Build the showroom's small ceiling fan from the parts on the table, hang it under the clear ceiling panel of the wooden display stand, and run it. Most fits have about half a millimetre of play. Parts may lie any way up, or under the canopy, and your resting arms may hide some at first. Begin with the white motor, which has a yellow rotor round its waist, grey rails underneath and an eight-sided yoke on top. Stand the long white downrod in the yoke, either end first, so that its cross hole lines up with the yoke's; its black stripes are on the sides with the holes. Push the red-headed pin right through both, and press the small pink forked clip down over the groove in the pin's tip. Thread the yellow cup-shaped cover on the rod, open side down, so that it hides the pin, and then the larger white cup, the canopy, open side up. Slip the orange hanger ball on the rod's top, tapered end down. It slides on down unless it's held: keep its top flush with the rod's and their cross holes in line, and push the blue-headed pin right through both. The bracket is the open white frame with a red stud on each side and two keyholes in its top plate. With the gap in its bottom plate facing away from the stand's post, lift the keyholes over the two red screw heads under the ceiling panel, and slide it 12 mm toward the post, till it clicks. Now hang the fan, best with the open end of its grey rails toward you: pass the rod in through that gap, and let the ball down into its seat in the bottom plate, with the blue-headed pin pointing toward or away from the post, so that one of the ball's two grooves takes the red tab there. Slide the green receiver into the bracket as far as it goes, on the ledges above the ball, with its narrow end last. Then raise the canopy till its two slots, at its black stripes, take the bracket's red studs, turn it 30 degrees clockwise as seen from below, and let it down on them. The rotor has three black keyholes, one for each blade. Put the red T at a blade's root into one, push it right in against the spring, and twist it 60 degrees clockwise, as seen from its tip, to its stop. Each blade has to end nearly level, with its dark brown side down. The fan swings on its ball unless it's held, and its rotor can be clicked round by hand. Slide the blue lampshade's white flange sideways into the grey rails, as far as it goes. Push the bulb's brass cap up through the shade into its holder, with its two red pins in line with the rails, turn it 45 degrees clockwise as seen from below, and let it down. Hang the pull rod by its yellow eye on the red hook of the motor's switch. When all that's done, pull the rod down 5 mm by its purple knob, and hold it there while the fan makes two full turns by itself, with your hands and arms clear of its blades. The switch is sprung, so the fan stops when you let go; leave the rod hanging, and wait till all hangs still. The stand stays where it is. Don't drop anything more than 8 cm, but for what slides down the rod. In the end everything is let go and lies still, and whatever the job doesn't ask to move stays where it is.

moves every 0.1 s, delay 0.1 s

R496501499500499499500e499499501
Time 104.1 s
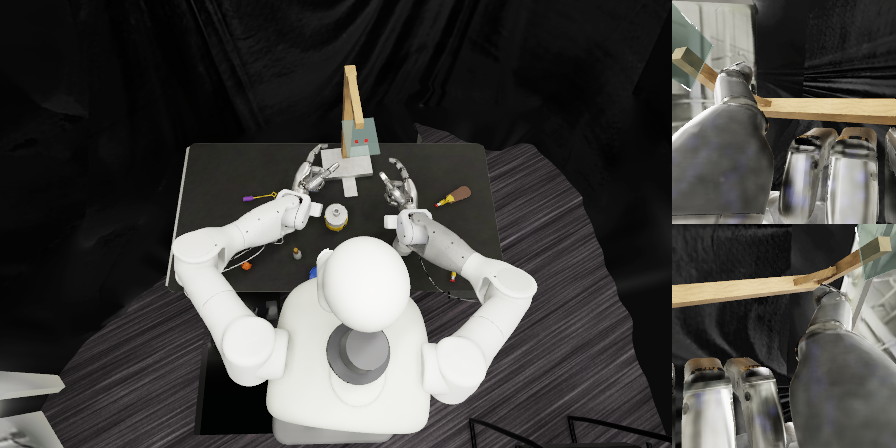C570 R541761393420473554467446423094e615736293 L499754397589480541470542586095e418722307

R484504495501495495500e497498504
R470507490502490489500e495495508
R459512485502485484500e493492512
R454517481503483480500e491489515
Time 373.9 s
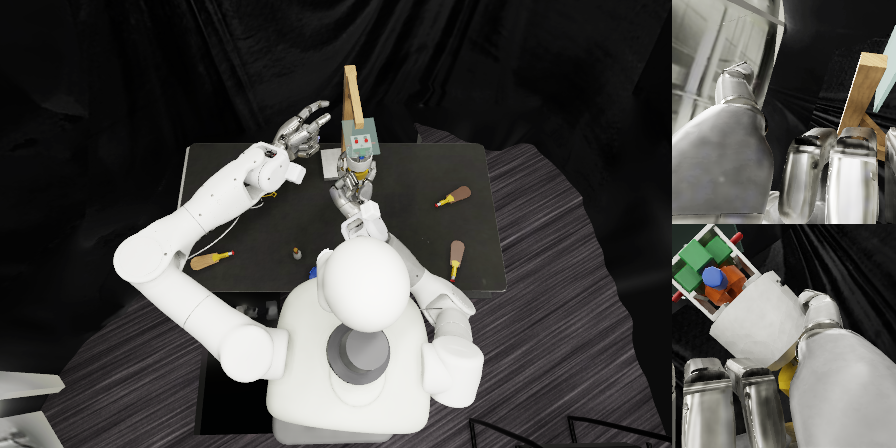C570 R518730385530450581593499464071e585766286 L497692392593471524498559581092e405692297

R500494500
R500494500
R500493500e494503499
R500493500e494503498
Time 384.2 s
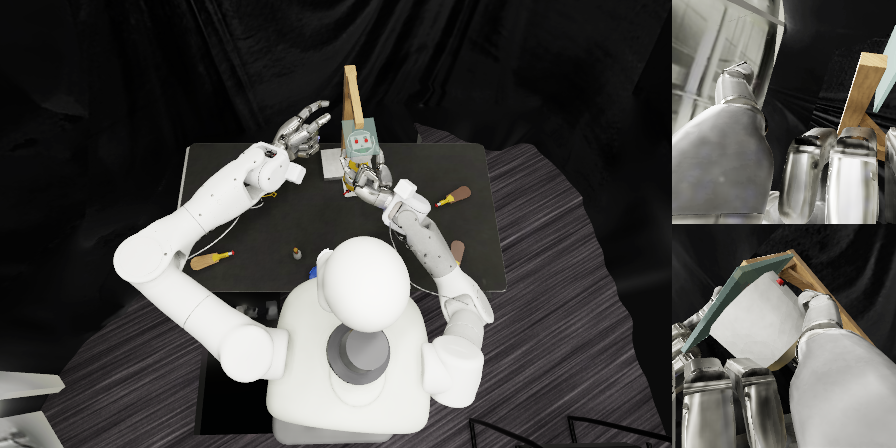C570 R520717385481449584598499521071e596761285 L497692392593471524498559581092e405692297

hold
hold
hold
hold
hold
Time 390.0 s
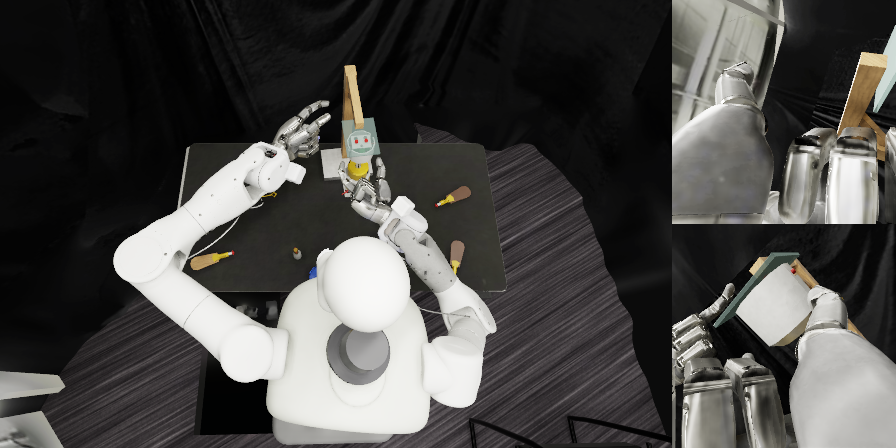C570 R520717375487449585599499514085e598765278 L497692392593471524498559581092e405692297

L500500500500500500460
L500500500500500500473
L500500500500500500487
hold
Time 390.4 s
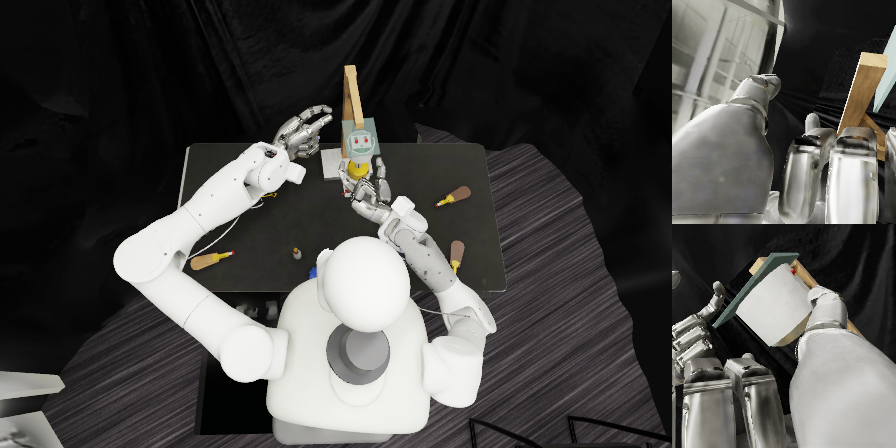C570 R520718375488449585599499514085e598765278 L497692392593471524498559581041e405692297

hold
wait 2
L502498499500501498500e501502501
L507494497498503491500e503507504
L511488496495505482500e505515507
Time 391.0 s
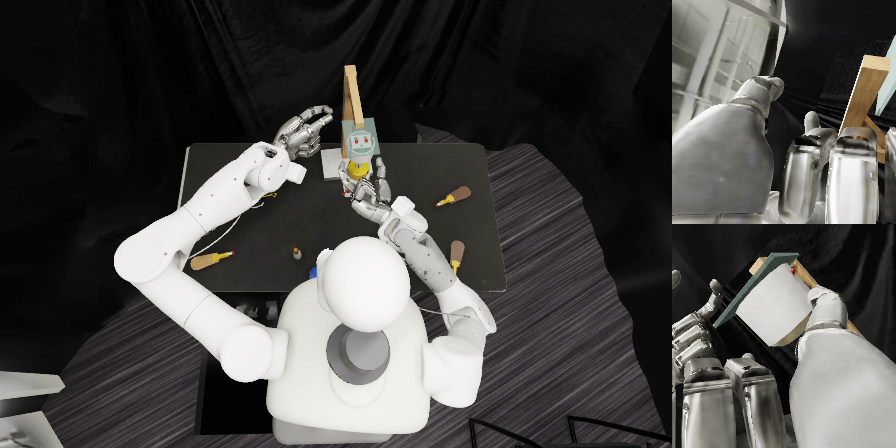C570 R520718375488449585599499514085e598765278 L498691392592468522501559581038e405694298

L510483496493506474500e506522509
L503480499492506467500e507528509
L490479505490504462500e508533507
L475484512488501458500e508536504
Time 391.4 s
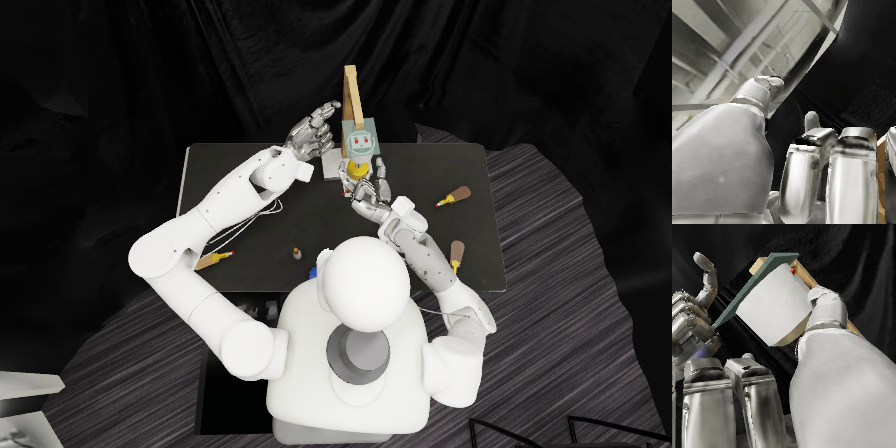C570 R520718375488449585599499514085e598765278 L500682391571432520535558573038e408704301

L460491518487497457500e508538500
L449503521486494459500e507538496
L443515522486492463500e506534493
L446522519487491468500e505529492
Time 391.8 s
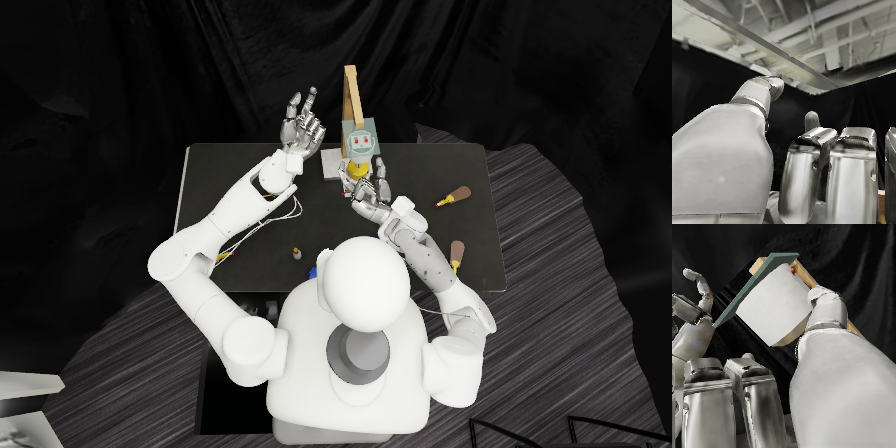C570 R520718375488449585599499514085e598765278 L481680398515408537563538568038e411719301

L456522514490492476500e504522493
L474515508494496487500e502513495
L491507503498499495500e501505498
L499502500
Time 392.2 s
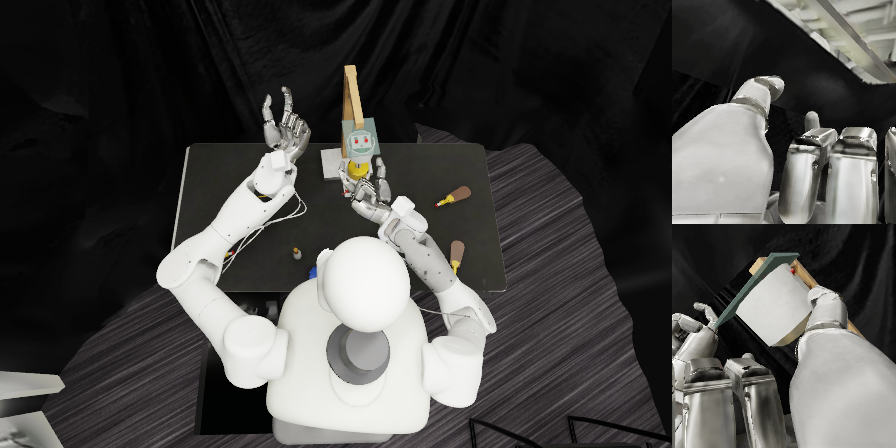C570 R520718375488449585599499514085e598765278 L465687403484413547567526570038e412728299

hold
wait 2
L498502500499500498500e501502500
L495509501497501492500e503509498
L490519501495501483500e507518496
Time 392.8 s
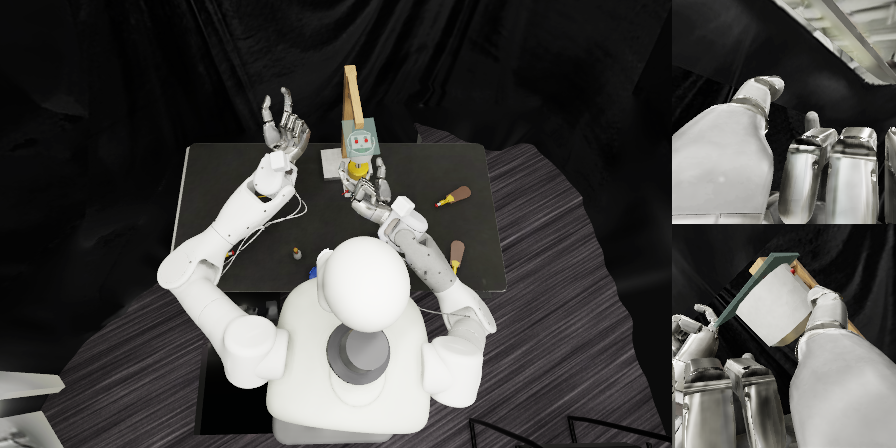C570 R520718375488449585599499514085e598765278 L464688403481415548568524569038e413729298

L484530501492501475500e510526492
L475542501490500469500e513532486
L466555499488498464500e515537480
L458570495486495460500e517540473
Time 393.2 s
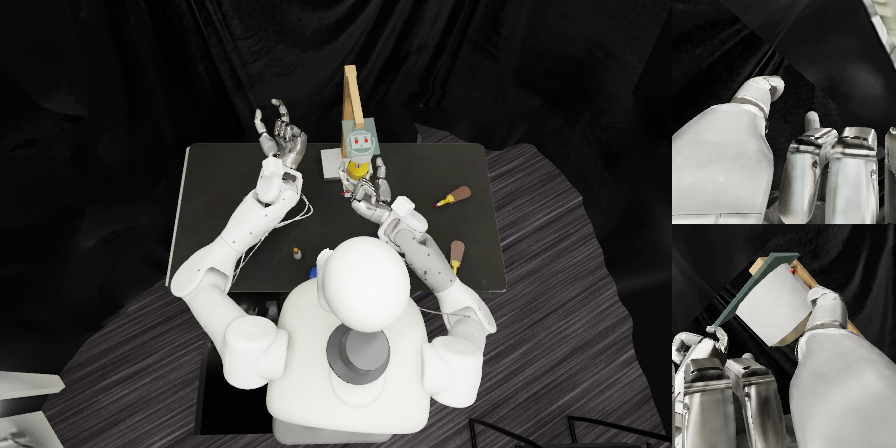C570 R520718375488449585599499514085e598765278 L455703403448436557573501568038e418741293

L450584488484490457500e519541466
L445598476483486456500e520539459
L442607463483482457500e520535453
L444612448482478459500e520530449
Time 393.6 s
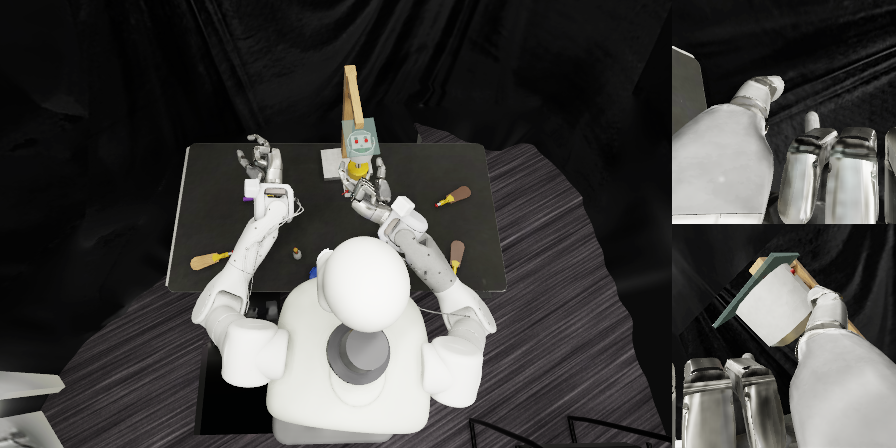C570 R520718375488449585599499514085e598765278 L432741394414497552550474582038e426757278

L448610434482475462500e521524447
L455603424483474466500e520517447
L463590418485474471500e518511450
L472574420486476477500e516506456
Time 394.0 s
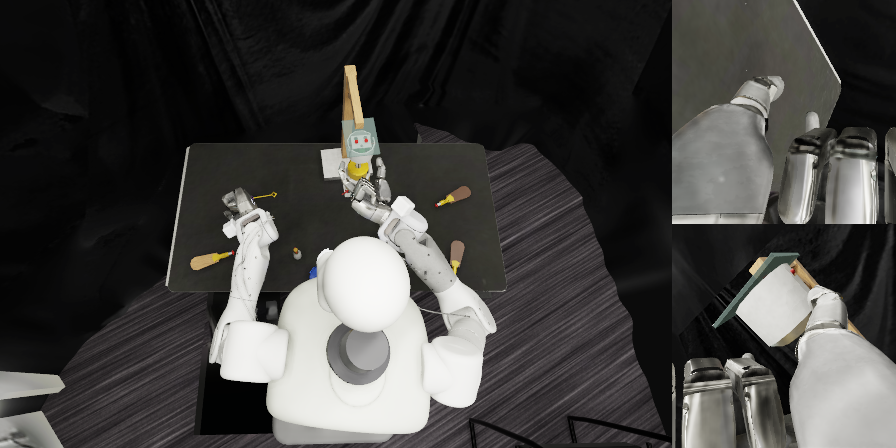C570 R520718375488449585599499514085e598765278 L411787364417555511500481598038e435767256

L480557429488480482500e514502463
L487539446492486488500e511500473
L493521468495492493500e506500484
L497507488498497498500e502500495
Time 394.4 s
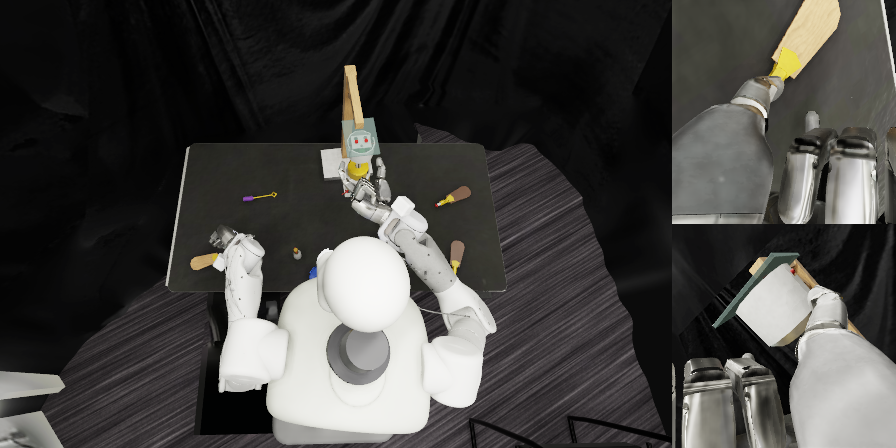C570 R520718375488449585599499514085e598765278 L403809337435573482472499596038e441768242

L500501498
hold
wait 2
L500506499
L500512498500499500500
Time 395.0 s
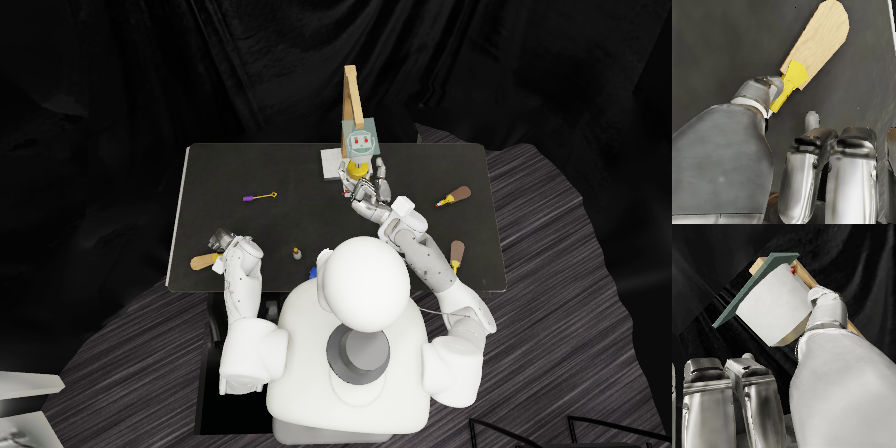C570 R520718375488449585599499514085e598765278 L403810335436574480470500595038e442768241

L500511498e515504501
L500509500e515504501
L502510500
L500506500500500500490
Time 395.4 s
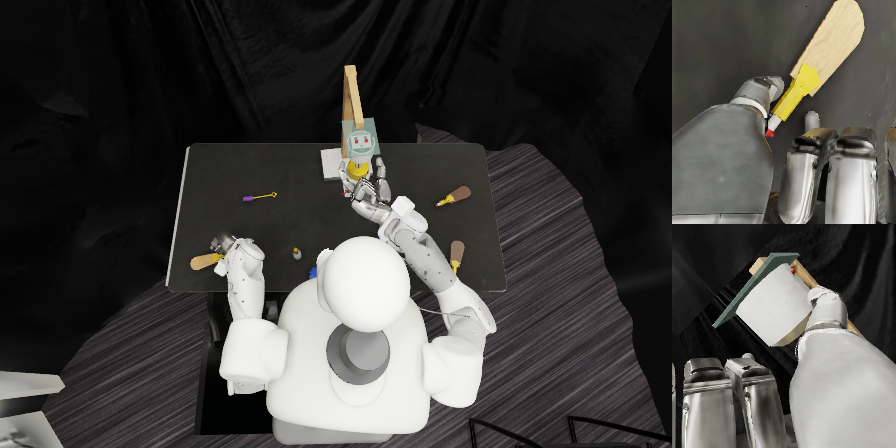C570 R520718375488449585599499514085e598765278 L403815335436574479469500595038e446769241

L500504501500500500490
L500504501501500500489
L500504501501500500493
L500502500500500500480
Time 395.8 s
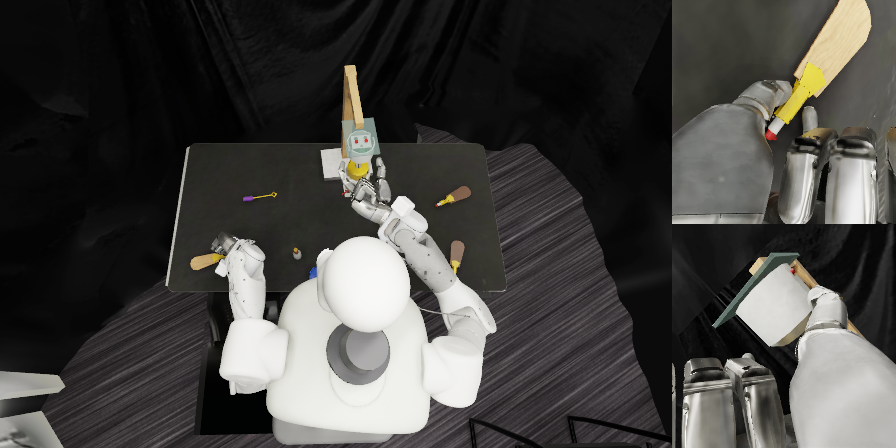C570 R520718375488449585599499514085e598765278 L403817335436574479469500595021e447770242

L500500500500500500483
L500500500500500500492
L500500500500500500492
L500500501500500499492
